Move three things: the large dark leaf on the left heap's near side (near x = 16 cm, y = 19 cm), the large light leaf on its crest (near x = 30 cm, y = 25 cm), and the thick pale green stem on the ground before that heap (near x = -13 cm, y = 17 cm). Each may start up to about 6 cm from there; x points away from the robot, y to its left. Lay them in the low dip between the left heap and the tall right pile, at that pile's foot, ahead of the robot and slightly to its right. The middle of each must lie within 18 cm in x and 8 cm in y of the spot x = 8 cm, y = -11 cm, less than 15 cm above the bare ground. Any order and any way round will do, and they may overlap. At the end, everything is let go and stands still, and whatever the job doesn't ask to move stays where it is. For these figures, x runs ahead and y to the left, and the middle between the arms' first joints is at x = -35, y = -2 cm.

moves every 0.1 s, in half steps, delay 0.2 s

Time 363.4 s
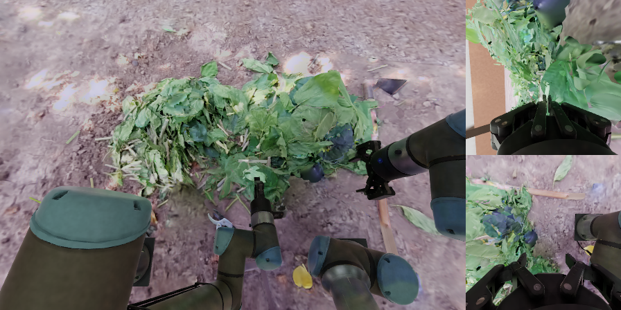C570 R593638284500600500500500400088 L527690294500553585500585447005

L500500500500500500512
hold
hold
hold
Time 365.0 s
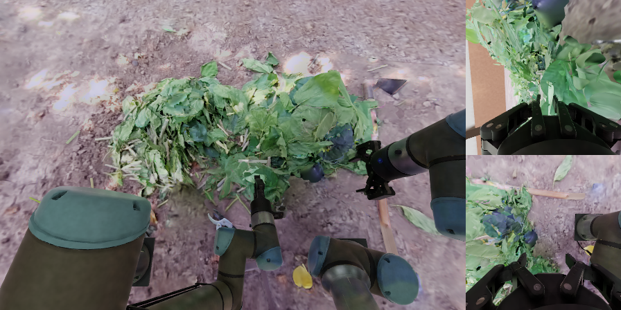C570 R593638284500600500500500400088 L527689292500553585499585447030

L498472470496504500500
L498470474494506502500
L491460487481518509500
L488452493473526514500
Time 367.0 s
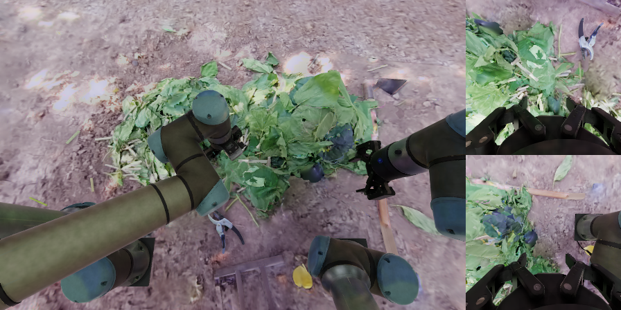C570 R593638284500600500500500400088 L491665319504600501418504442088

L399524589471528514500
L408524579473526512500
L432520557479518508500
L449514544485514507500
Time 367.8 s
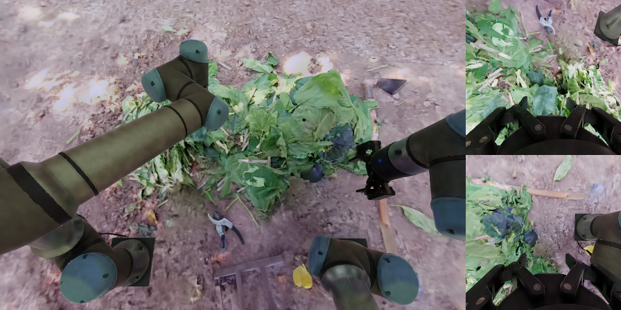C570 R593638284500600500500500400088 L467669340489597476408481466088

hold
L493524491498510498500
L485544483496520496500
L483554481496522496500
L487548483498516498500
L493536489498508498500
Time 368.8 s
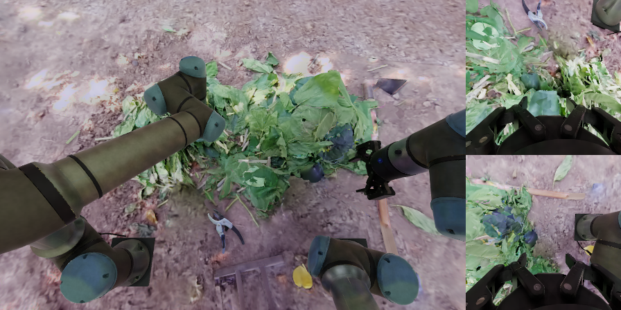C570 R593638284500600500500500400088 L464681336489596476404484478088

L496514496
L498510498
L500506498
hold
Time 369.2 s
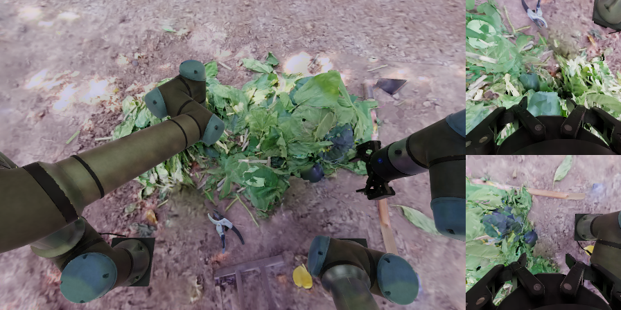C570 R593638284500600500500500400088 L464682335489596476404484478088

hold
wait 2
L500500500500500500460
L500500500500500500460
L500500500500500500460
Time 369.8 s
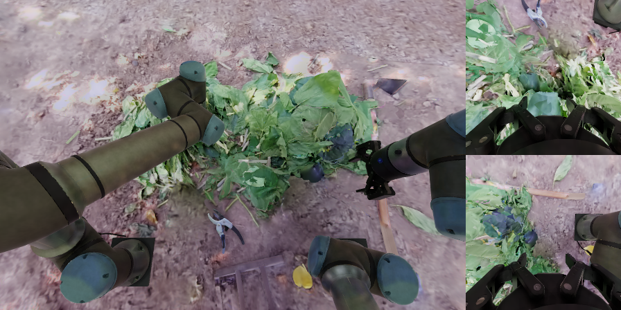C570 R593638284500600500500500400088 L464683335489596475404484478087

L498496500500500500460
L498496500502500500460
L498496502502500500460
L498496500500500500460
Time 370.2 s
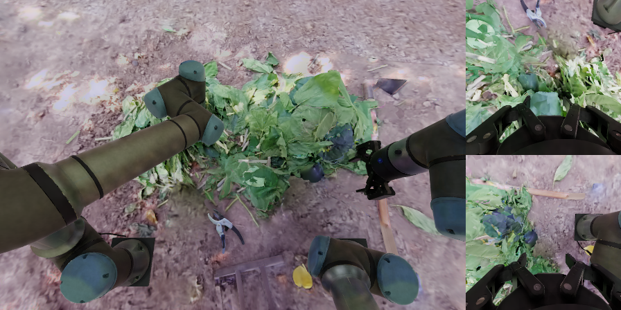C570 R593638284500600500500500400088 L463682335489596475404483478075

hold
hold
hold
hold
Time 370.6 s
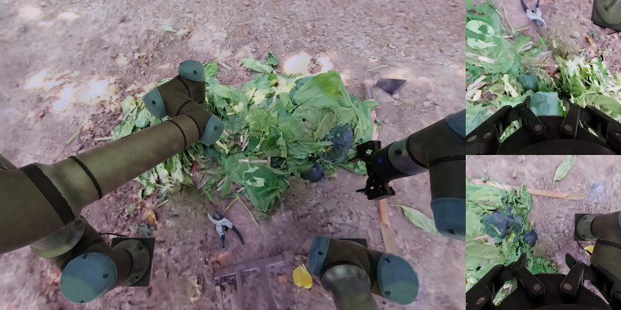C570 R593638284500600500500500400088 L463682335489596475404483478075

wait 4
L500494500
L500488500
L500480500
L502476498
L507458492
L513442485
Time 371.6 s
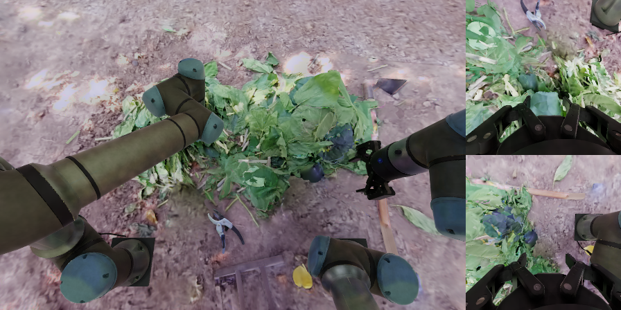C570 R593638284500600500500500400088 L463679335489596475404483478075

L517434481
L515438481
L509462489
L504482494
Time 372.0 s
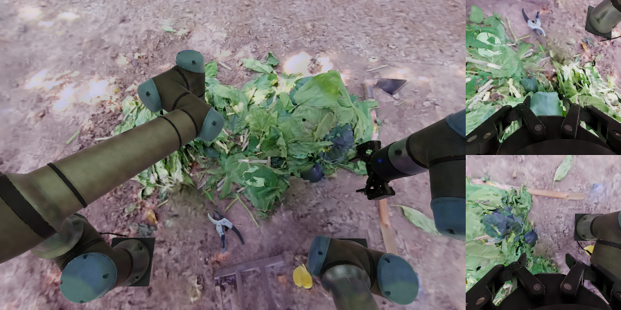C570 R593638284500600500500500400088 L465669332489596475404483478075

hold
hold
L521498484504500496490
L542498469506500494490
L574498445513500489490
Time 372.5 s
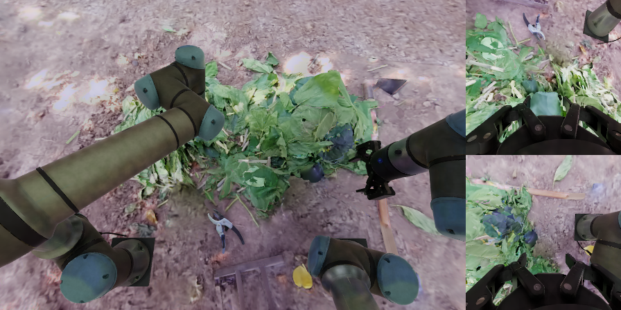C570 R593638284500600500500500400088 L466667331489596476404484478075

L591500435515498487490
L608502422519498483490
L614504420517498481490
L618514423517500483490
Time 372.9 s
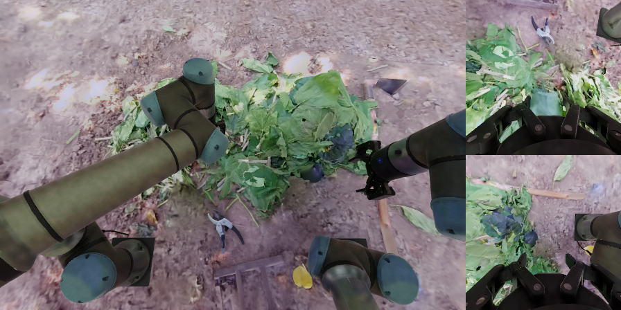C570 R593638284500600500500500400088 L481667321497599485403493476075

L616522429515500485490
L613536440511500491490
L608546448509500493490
L608556456506500494490
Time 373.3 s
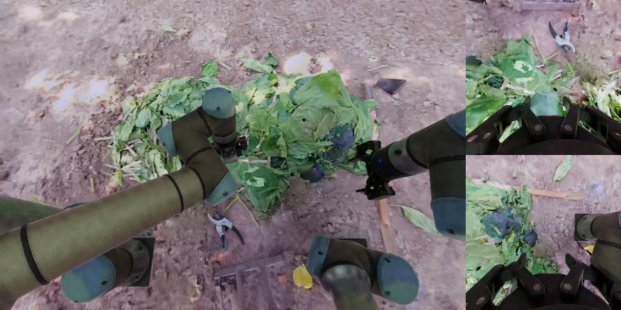C570 R593638284500600500500500400088 L502671308507600494403505475075

L608556456509500493490
L587558464506500494490
L573556469506500494490
L537562485
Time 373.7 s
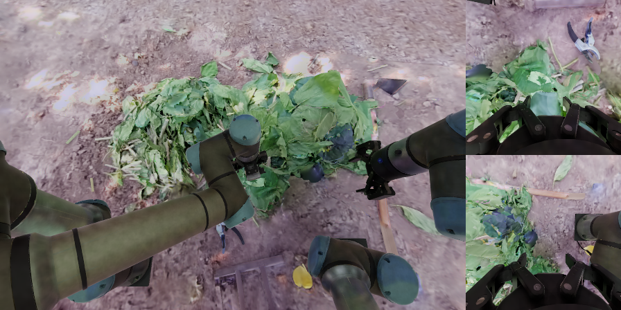C570 R593638284500600500500500400088 L521680300511599499403510476075

L519566489
L502554498
L500540498
L500528498
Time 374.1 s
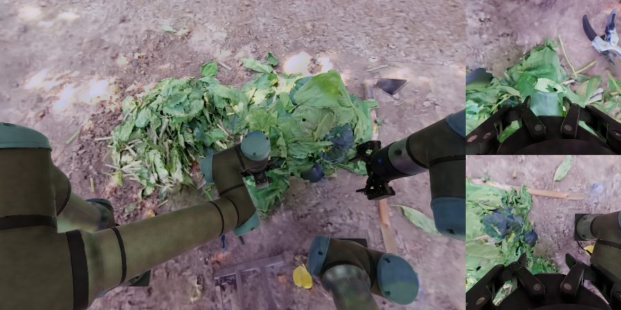C570 R593638284500600500500500400088 L526691298512599500404512476075

L498526498
L500516498
L498508500
L500502500500500500514
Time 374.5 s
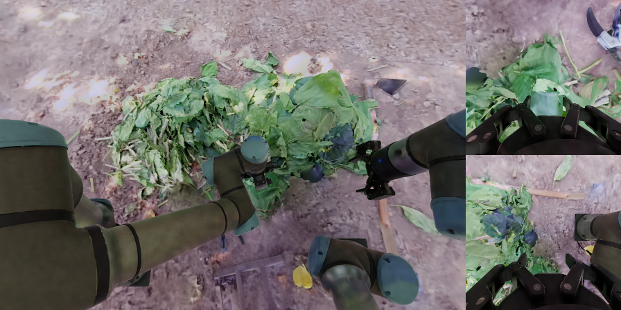C570 R593638284500600500500500400088 L526695298512599500404512476075

L500502500500500500514
L500502500500500500514
L500500500500500500507
hold
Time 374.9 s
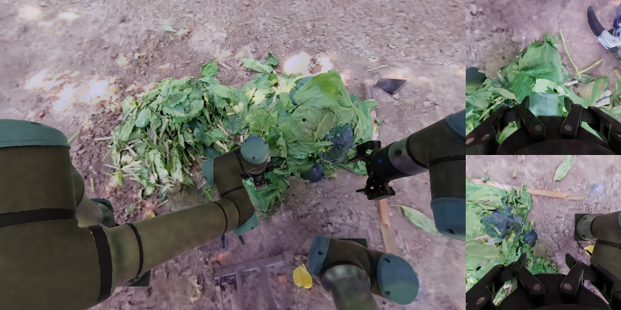C570 R593638284500600500500500400088 L526696298512599500404512476088

hold
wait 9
L500476500
L500454500
L498428504
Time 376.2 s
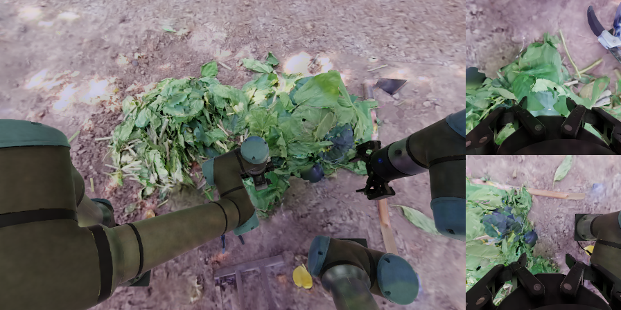C570 R593638284500600500500500400088 L526694298512599500404511476088

L495422510
L484404525
L475392538
L471388544
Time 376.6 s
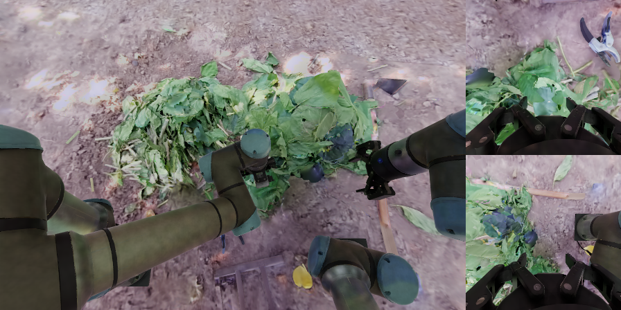C570 R593638284500600500500500400088 L524682300511599500404511476088

L473396540
L480422531
L484440523
L493472512
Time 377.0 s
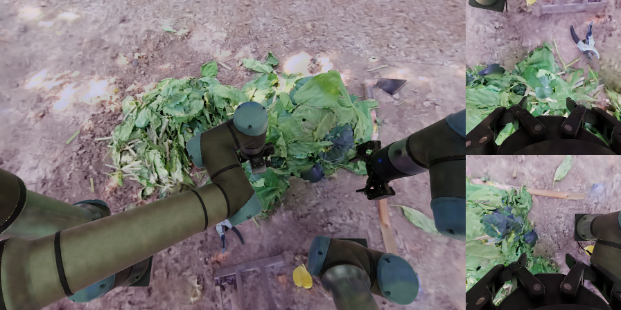C570 R593638284500600500500500400088 L519662307512599500404511476088

L498486506
hold
hold
hold
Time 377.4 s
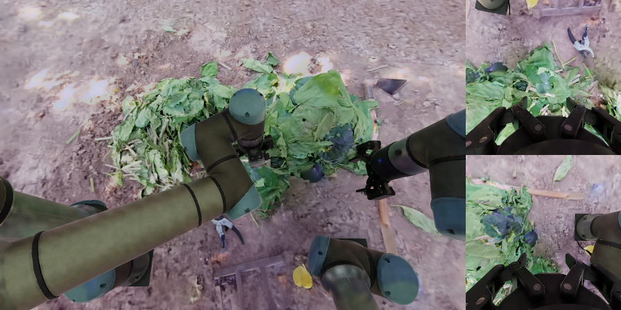C570 R593638284500600500500500400088 L518660308512599500404511476088

hold
hold
hold
hold
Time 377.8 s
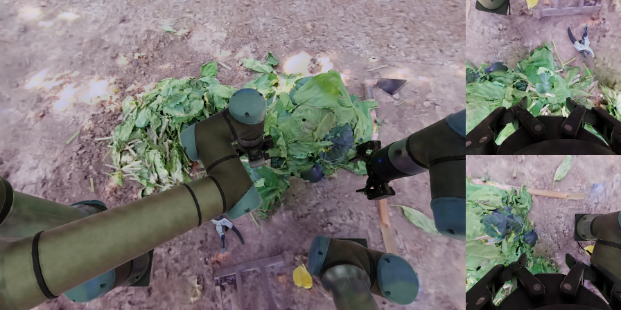C570 R593638284500600500500500400088 L518660308512599500404512476088

hold
hold
hold
hold
